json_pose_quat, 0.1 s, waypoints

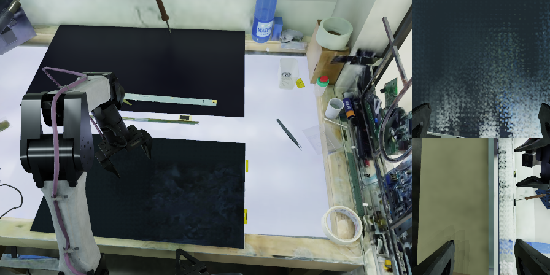R 99 57 -3, 82 51 -27, 30 2 95, 50. L 328 213 30, -29 -28 -92, 67 -75 2, 88. Camera -79 -16 804, 55 4 -84, 8 -100 0
{"right": {"position": [0.099, 0.057, -0.003], "rotation": [0.257, 0.436, 0.668, 0.546], "gripper": 0.050}, "left": {"position": [0.328, 0.213, 0.030], "rotation": [0.081, 0.915, 0.347, -0.188], "gripper": 0.088}}

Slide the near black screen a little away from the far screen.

{"right": {"position": [0.099, 0.058, -0.002], "rotation": [0.259, 0.435, 0.668, 0.545]}, "left": {"position": [0.322, 0.212, 0.019], "rotation": [0.080, 0.910, 0.354, -0.202], "gripper": 0.089}}
